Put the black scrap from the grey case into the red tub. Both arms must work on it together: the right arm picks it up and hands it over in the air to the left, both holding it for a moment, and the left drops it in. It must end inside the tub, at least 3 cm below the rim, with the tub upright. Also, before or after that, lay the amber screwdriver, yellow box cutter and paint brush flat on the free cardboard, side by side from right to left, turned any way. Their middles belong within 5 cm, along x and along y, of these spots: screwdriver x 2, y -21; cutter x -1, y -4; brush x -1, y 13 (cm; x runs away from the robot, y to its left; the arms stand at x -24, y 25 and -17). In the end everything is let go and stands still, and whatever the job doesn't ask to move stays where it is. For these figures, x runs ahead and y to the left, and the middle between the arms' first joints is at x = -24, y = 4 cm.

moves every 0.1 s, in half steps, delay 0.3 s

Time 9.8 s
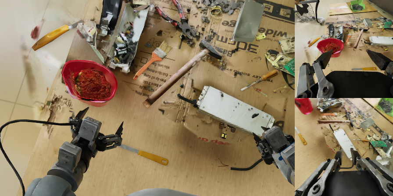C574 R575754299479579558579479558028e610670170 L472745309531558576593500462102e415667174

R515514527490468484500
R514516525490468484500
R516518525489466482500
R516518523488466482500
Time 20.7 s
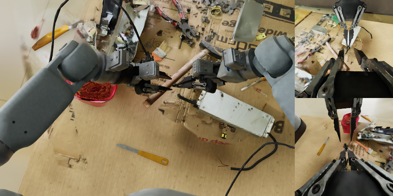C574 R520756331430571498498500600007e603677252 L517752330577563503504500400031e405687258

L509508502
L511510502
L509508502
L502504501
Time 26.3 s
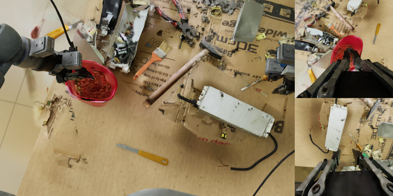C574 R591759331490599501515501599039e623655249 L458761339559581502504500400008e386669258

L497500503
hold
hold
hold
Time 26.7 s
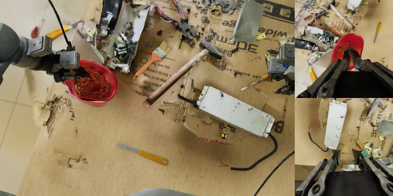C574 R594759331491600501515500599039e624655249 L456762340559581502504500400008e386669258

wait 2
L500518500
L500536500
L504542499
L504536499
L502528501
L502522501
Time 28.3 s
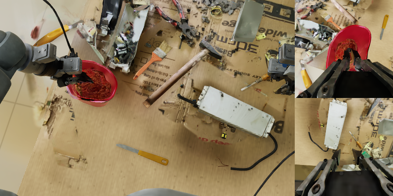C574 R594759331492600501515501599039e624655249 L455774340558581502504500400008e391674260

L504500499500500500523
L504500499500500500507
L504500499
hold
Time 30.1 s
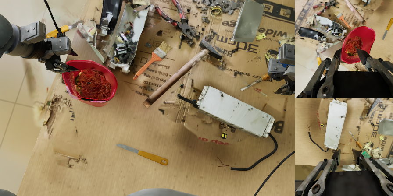C574 R594759331492600501515501599039e624655249 L446761352550586510516502401047e387668261

L456508550502484510500
L449508560503480512500
L466506537500486508500
L468506539502486508500
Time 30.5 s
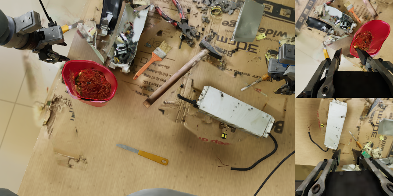C574 R594759331492600501515501599039e624655249 L437762361542589516527505404047e388669264

L458512549502484510500
L450514555501480512500
L464508538500486508500
L469518534502488508500
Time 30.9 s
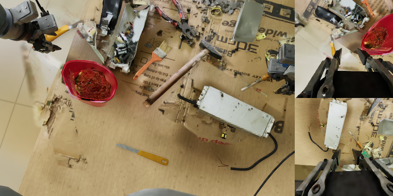C574 R594759331492600501515501599039e624655249 L429764370534592522537508407047e391669268

L462534540503484512500
L459542545501480512500
L472526529499486506500
L478536522501490504500
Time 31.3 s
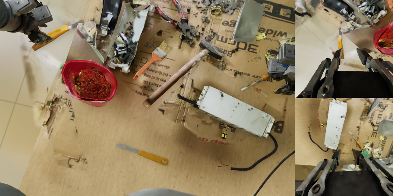C574 R594759331492600501515501599039e624655249 L421768379524594526546513412047e395671273

L476552520501490506500
L482556512499490506500
L482544512499490504500
L488524509500494502500
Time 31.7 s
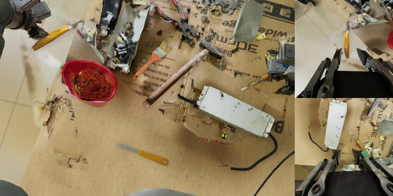C574 R594759331492600501515501599039e624655249 L416775385516594529553516417047e402673279

L493520504
L495522503
L498524500
L496520501
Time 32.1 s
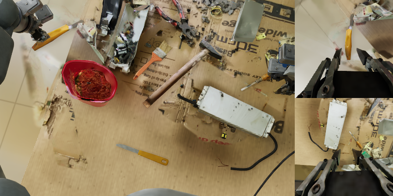C574 R594759331492600501515501599039e624655249 L414783387512595530557518420047e408675282

L496516501
L496514501
L496514501
L497514503
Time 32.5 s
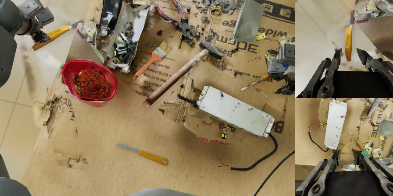C574 R594759331492600501515501599039e624655249 L414788387512595530557518420047e411676284

L499508502
hold
hold
hold
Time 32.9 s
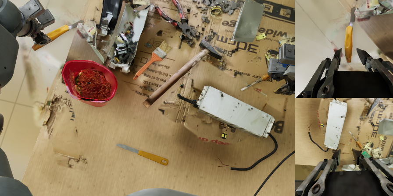C574 R594759331492600501515501599039e624655249 L413791388512595530557518420047e413676286

hold
L497510503500502502500
L493520506502504501500
L495528503502504501500
L492530500500502502500
L495526497
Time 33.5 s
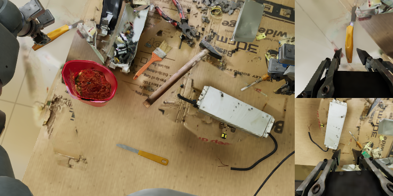C574 R594759331492600501515501599039e624655249 L413792388512595530556519419047e415676288

L495522497
L493518498
L497514497
L495506497500500500460e507498504
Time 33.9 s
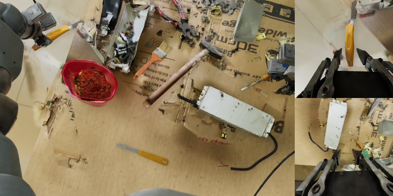C574 R594759331492600501515501599039e624655249 L413797389512594531554520418047e421675293

L495504497500500500460e497504495
L500500498500498500464
L500500498500498500473e491506490
L502500500500500500473
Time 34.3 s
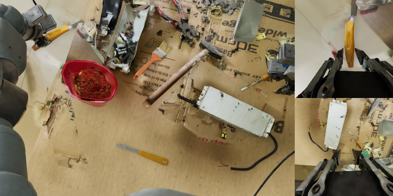C574 R594759331492600501515501599039e624655249 L412799389512594531553520418033e425673297

L500500498500500500473
L486492495
L475482490e453510466
L473460492
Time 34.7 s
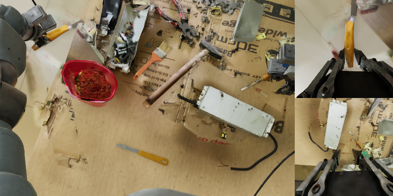C574 R594759331492600501515501599039e624655249 L412799389512594531554520418028e423673295

L491444496
L510432506
L512430507
L509458504
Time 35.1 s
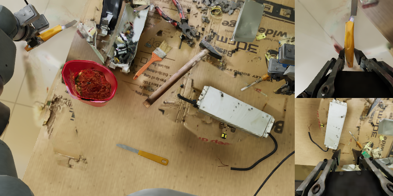C574 R594759331492600501515501599039e624655249 L407794387511595530555520419028e415675289

L509484502
L505500497
L503500497
hold
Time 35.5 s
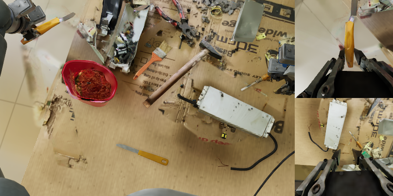C574 R594759331492600501515501599039e624655249 L408784388511594531554521418028e407674283

hold
hold
hold
hold
hold
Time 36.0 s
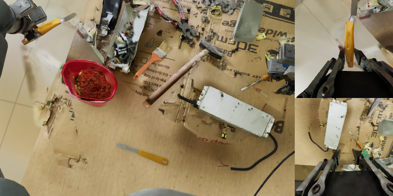C574 R594759331492600501515501599039e624655249 L409784388512594531554521418028e405674281

hold
L515468484501498496490
L534436469501494494490
L552416459502494491490
L574410456505494486490
L567432453503496489490
L560452457504498493490
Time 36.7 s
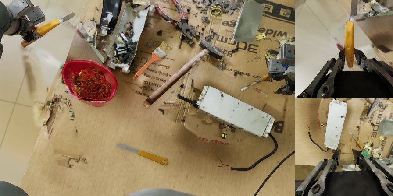C574 R594759331492600501515501599039e624655249 L411776383513594531558518421028e400674275

L556462458504496493490
L536474471
L536482471503498495490
L544484461502494493490
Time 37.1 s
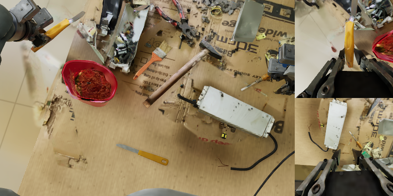C574 R594759331492600501515501599039e624655249 L423764373518592534563515424028e392673263

L558484449502494491490
L543490467
L532498463498498500490e442406531
L542500453500498500490e465440510
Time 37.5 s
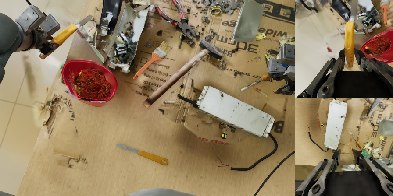C574 R594759331492600501515501599039e624655249 L432760366521591536567513427028e388672256

L559502445501498496490
L544502461
L540502462501498496490
L545500458503494495490
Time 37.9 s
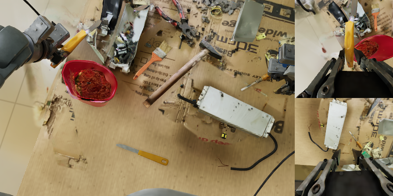C574 R594759331492600501515501599039e624655249 L440758359523590538571512430028e380660257

L559502445502494491490
L544500463502498493490
L543500463502496493490e493490498
L548496462504494493490e494488499
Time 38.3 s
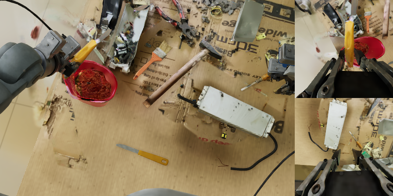C574 R594759331492600501515501599039e624655249 L448759350524589540573510433028e378659254

L559500445502496493490
L542500461
L544502461501496494490
L548500462503494495490e500502502
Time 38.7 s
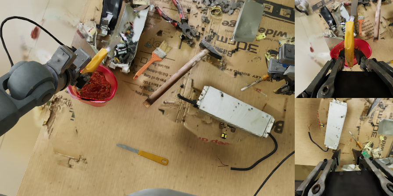C574 R594759331492600501515501599039e624655249 L457758343526587543576508436028e377658251

L565504445502494491490e502502501
L543502463503498495490
L541502463501498496490
L549506455501496496490
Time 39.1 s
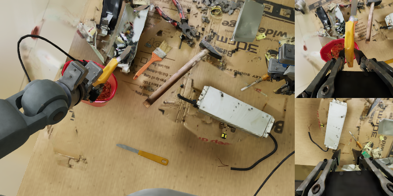C574 R594759331492600501515501599039e624655249 L466759334527585545579506440028e378661249

L563506444500496492490e513522495
L542504461e504506509
L541506465498504500490
L547506464497506505490
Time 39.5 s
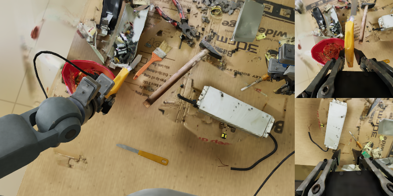C574 R594759331492600501515501599039e624655249 L476760325529583547582504443028e380664247

L562508450495508503490
L542502469496506501490e512510526
L540506470496506501482e512508534
L545510464497508505500
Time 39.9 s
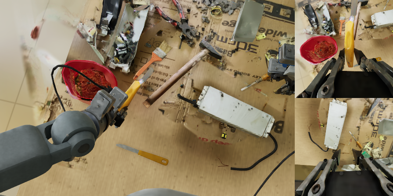C574 R594759331492600501515501599039e624655249 L483762318529585544580504440023e383668248

L559516447493510504500
L500500500500500500500
L500500500500500500500
L499504496
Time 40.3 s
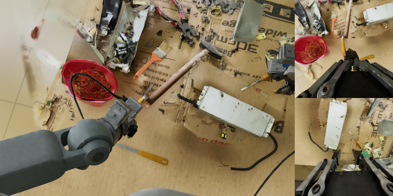C574 R594759331492600501515501599039e624655249 L493764308529588539576503436000e387672251

L519504485
hold
hold
hold
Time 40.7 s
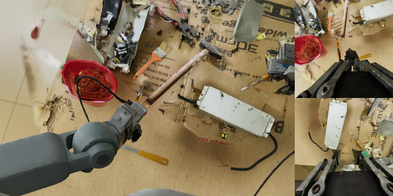C574 R594759331492600501515501599039e624655249 L493764308529588538576503436000e388673251

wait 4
L482520512501494498538
L465540525505490495538
L460540520503492497531e484478510
L461548516501490498512e490486511
L470550520505488495500
L465554517503488497500
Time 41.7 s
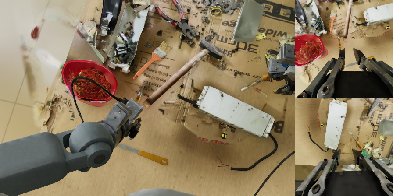C574 R594759331492600501515501599039e624655249 L490768311530586542579502439031e387673251

L473546507501490496500
L484528504501494498500
L490526500
L496524501500498498500
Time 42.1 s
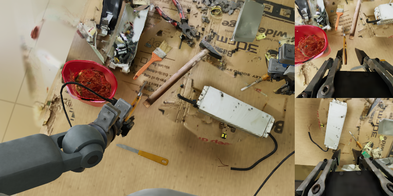C574 R594759331492600501515501599039e624655249 L484777316529583547584501445038e386672251

L494526499
L494520499500498500500
L498518499
L498516499501498498500
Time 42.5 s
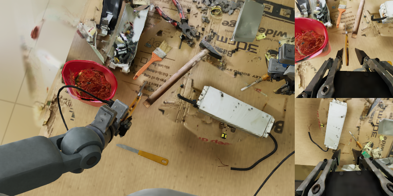C574 R594759331492600501515501599039e624655249 L483782317529583548585501447038e387673250

L498516499
L495518497
L497512497
L498506499
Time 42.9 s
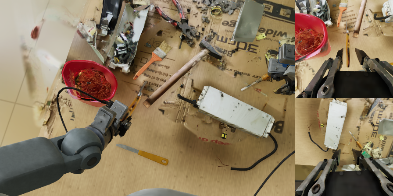C574 R594759331492600501515501599039e624655249 L482785317529582549586500448038e388674250

hold
hold
hold
hold
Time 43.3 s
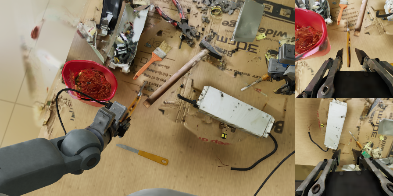C574 R594759331492600501515501599039e624655249 L481787317529582549586500448038e389675250

L502514500
L502526501
L499534502
L497532505
L497528503
L496522501
L497510503500500500463
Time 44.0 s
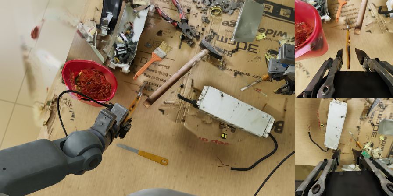C574 R594759331492600501515501599039e624655249 L482792317530582549586500448038e391677249

L499502502500500500463
L501498504500500500474
L501498504500500500487
L501498504500500500487
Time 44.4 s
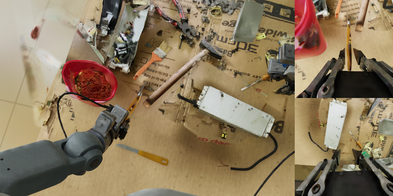C574 R594759331492600501515501599039e624655249 L482795317529582548586500448021e392679249

L500500502500500500487
L501478498
L502458493
L506438490
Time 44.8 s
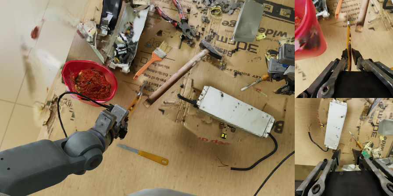C574 R594759331492600501515501599039e624655249 L482795317529582548585500448015e392678249

L505430486
L506452490e484486485
L505482497e497500486
hold
